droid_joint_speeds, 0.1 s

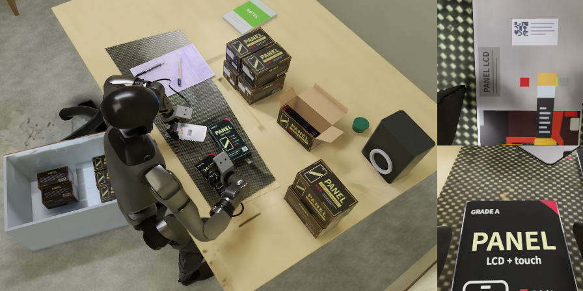R joints -23 -50 20 -4 24 3 72, 213 -66 37, -8 90 -42, 100 8 -1, 82. L joints -34 72 -30 -31 -88 70 19, 207 145 14, 25 -24 -94, -69 -72 0, 82. Camera -143 -597 1239, 30 42 -86, 82 -58 1

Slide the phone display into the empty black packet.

[0.00, 0.00, 0.00, 0.00, 0.00, 0.00, 0.00, 0.00, -0.06, -0.03, -0.03, 0.04, -0.04, 0.02, 0.01, 0.49]
